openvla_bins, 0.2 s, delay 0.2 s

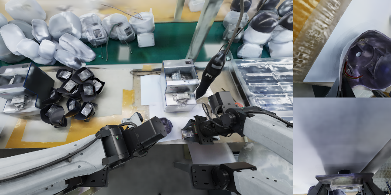R 169 153 505, -50 41 77, 2 89 -46, 39. L 31 151 480, 44 15 89, 66 -72 -20, 3. Camera 543, -2 -44 -90

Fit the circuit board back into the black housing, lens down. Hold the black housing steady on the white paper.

126 118 109 129 128 128 72 127 128 128 128 128 128 0
